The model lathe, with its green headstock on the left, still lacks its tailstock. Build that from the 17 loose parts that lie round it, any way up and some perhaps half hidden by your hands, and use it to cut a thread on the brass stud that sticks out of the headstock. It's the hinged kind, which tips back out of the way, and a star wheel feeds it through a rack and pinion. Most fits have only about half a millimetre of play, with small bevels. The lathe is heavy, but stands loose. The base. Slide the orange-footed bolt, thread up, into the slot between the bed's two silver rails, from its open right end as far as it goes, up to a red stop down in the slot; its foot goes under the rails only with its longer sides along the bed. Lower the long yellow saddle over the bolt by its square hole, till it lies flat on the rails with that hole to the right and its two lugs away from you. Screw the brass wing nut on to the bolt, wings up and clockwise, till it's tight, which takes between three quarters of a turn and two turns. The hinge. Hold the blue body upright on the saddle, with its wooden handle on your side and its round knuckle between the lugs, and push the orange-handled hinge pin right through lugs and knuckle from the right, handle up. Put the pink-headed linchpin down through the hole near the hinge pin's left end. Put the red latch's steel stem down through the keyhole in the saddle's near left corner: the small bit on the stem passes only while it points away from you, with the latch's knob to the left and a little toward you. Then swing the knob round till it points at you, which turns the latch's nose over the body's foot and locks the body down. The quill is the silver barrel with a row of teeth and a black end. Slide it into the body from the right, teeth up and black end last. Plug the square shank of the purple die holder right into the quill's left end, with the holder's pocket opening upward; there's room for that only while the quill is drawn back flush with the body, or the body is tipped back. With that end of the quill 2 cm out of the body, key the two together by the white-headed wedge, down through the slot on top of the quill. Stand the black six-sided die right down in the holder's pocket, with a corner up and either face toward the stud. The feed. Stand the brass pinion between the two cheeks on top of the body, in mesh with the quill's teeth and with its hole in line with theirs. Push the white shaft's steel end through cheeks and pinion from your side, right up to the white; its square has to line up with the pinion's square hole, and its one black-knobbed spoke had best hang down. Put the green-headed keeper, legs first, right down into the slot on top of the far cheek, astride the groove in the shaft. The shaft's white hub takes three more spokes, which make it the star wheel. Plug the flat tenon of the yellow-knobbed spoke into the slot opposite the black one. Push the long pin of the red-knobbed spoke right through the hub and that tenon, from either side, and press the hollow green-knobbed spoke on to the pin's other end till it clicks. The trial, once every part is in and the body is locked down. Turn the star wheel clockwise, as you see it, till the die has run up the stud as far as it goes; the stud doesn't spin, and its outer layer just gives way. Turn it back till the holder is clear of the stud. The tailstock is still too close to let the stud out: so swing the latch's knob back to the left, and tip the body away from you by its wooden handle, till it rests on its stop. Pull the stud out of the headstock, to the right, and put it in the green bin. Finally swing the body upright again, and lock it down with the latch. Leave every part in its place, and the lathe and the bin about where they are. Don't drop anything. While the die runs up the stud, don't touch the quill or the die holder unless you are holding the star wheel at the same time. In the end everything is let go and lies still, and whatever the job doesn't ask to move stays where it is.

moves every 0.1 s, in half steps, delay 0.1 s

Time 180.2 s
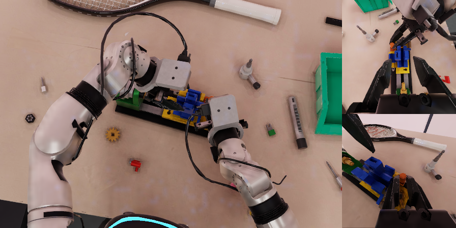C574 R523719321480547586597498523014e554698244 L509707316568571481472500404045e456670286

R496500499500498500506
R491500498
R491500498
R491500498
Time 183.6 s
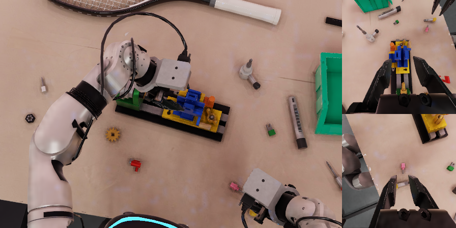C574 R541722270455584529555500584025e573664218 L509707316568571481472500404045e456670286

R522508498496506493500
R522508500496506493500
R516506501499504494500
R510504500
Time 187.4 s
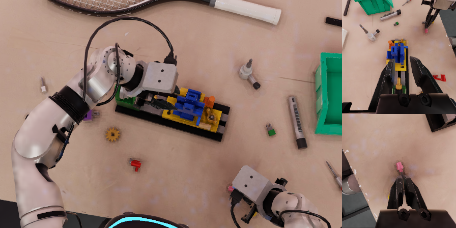C574 R540733272459587527557501582004e572676222 L505704312575564483476502403030e445671283

R503444505 L489464445494498462500
R488438513506498511497 L473464436493494455500
R467444519509496525497 L482458430494496450500
R451450528513494536497 L482464430496496450500
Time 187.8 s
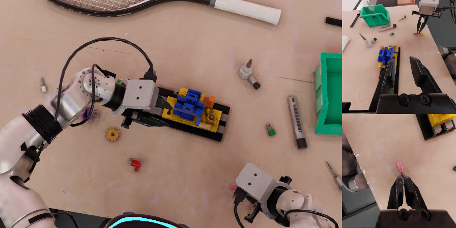C574 R539726272456586527556502583004e573672221 L501702303586549483480501402030e434673277

R445452531515494542497 L480466433496494450500
R444454534515494544497 L479474435496494448500
R446454535515492546497 L477480437498494447500
R446452535515492546497 L486482460501496463500
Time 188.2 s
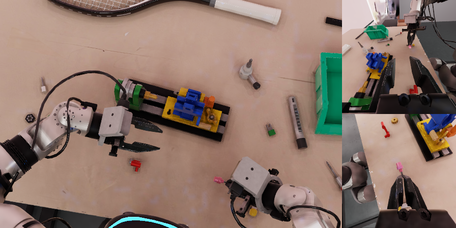C574 R529720276436571529551511585004e572676222 L496700291596523485485501401030e424676267

R447454533515492544497 L494482483504498481500
R445456529515492544497 L500486498503500493500
R445456529515492544497 L498496498
R451456528513494542497
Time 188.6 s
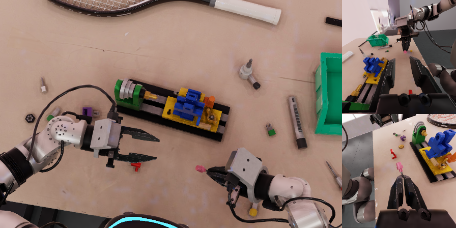C574 R518712281416546530541518589004e569685225 L495698288598512486486504401030e422678263

R458462525511494536497
R467468521510496529497
R481476516507498517497
R484478513507498515497
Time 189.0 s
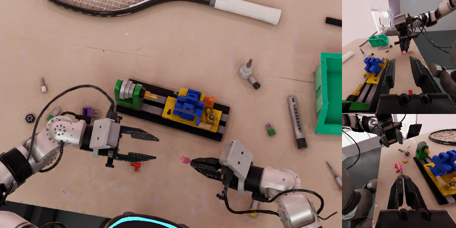C574 R512709284409530528536521591004e567690228 L495698288598512487486504401030e422678263

R484478513507498515497
R482478514507498517497
R486478513507498513497
R488480511507498513497
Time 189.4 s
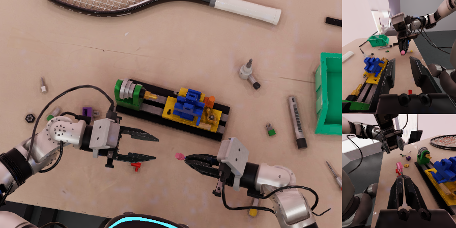C574 R509707285407523528533523592004e565692230 L495698288598512487486504401030e422678262

R488478511507498513497
R486480511507500513497
R490482510506500511497
R495484507505500507497
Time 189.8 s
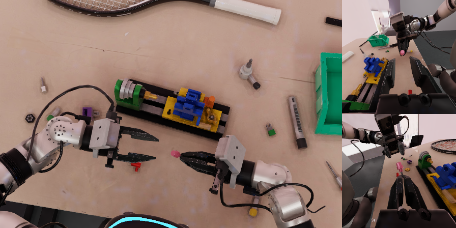C574 R506705286405516527530523592004e563694231 L495698288598512487486504401030e421678262

R499486506
R501486506
R501488506
R501488506
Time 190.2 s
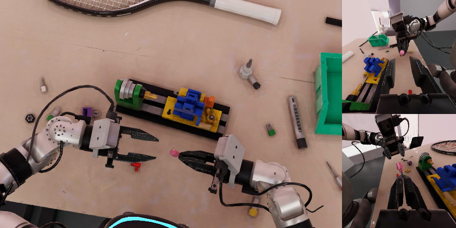C574 R506705287405515527530523593004e563695231 L495698288598512487486504401030e421678262

R501490504
R500492502
R500496502
hold
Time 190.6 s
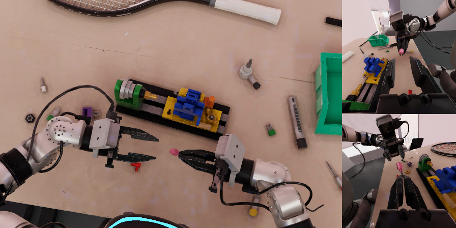C574 R506704287405514527529523593004e563695231 L495698288598512487486504401030e422678262

hold
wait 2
L514504499498498502500
L526506499
L530508498
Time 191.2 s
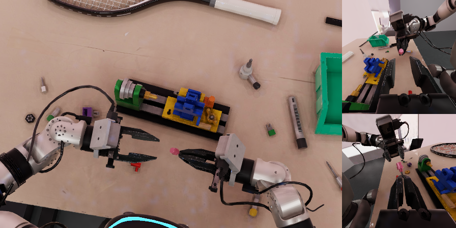C574 R506704287405513527530522593004e563695232 L497697288599511488487503401030e422678263

L527512494
L522512496499500504500
L522510496
L518508496
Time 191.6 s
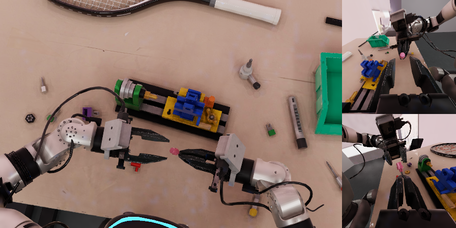C574 R506704287405513527530522593004e563695232 L501698288599511488488502401030e423680264

L517508494
L517508494499502504500
L517508494
L511506496
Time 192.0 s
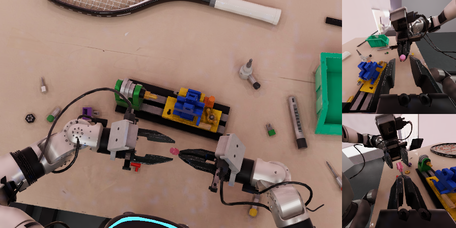C574 R506704287405513527530522593004e563695232 L503699288599512488488501401030e425681265

L505506497
L502504498503500504470
L502504498502500502470
L504504497502502502484
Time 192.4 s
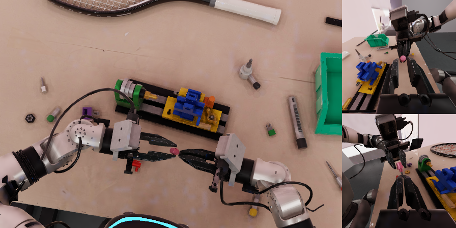C574 R506704287405513527530522593004e563695231 L504699287599512488488500401012e425681266

L502504498502502502489
L502504498500502502489
L502504500500500502489
hold
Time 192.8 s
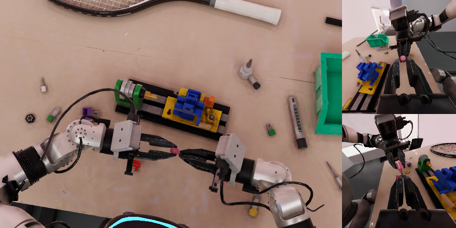C574 R506704287405514527530522593004e563694231 L504699287598513488488501401012e425681266

hold
hold
hold
L503486524502498510490
R500498500 L504472550506496517490
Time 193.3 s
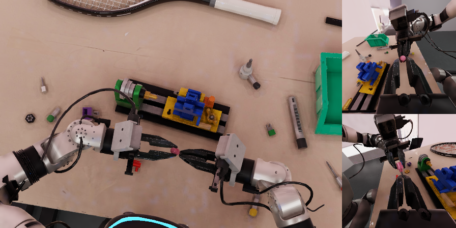C574 R506704288405514528531522593004e563694232 L505699288598515487487502401012e426680267

R500500498 L503464565508494519490
R498506492496496499514 L502470583506486521490
R497510486493494497511 L503476606509480525490
R496514480491492498507 L499482608512474520490
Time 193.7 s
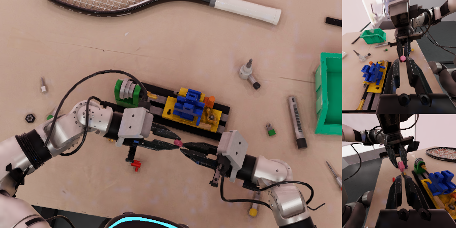C574 R507702291406512533535517592016e563694232 L507696293593531479478500402012e430676273

R505514473490490500500 L493494620513470524490
R513514463488486500500 L488506635517464531490
R510512459488484500500 L483506630520462527490
R520504455491484504507 L475522629518460531487
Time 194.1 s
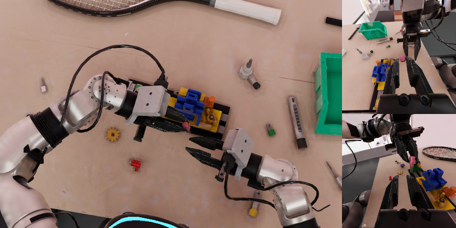C574 R508703286404513526528522593015e564693231 L507697311588546496493506400013e438673280

R553496489 L494536560498492533488
R553494518499508484500 L494550571499488537488
R538492549498510472500 L483562567497486537490
R527494572496514460500 L480568553498486531490
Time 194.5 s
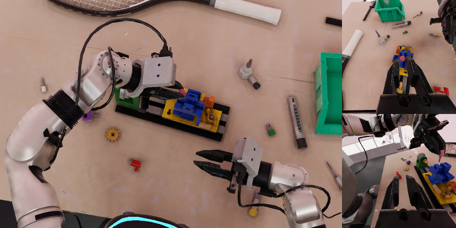C574 R514701288406519527531518593015e566689232 L507705320578563497495502400013e447672284

R525506575493516455500 L484564544501488526490
R528512576490518451500 L487548529503494516490
R530512578490520451500 L492534520504496507490
R527514552491516467500 L495512513
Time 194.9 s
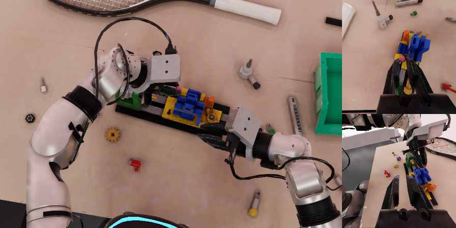C574 R516699299414539531538512592015e566684242 L506715324570571499499500400013e454673285

R524514548492516469500 L495502507
R524510548494514471500 L497494507
R523502554496514468500 L499494504
R526510536496512478500 L499494506
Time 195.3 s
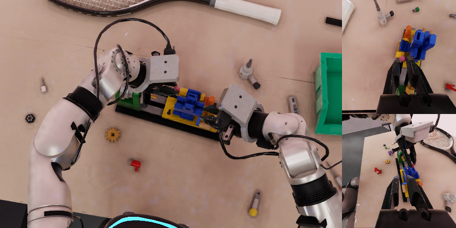C574 R517699308425556534545506589015e564678250 L505717324569572500499500400013e454674285

R522508530496512482500 L499494506
R520504531499510484500 L499494504
R517498533501510484500 L501494504
R520500529501510484500 L502494502
